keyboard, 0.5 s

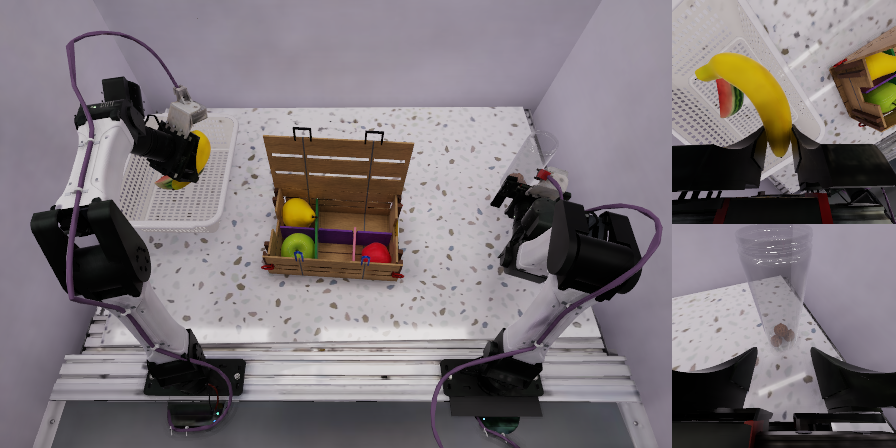R 458 779 537, 33 13 93, 94 2 -34, 86. L -329 684 528, 34 84 43, 82 -4 -57, 35. Camera 850, 0 87 50, 100 0 0

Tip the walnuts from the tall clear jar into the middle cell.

L> d3 r17 s34 k1 q1 x16
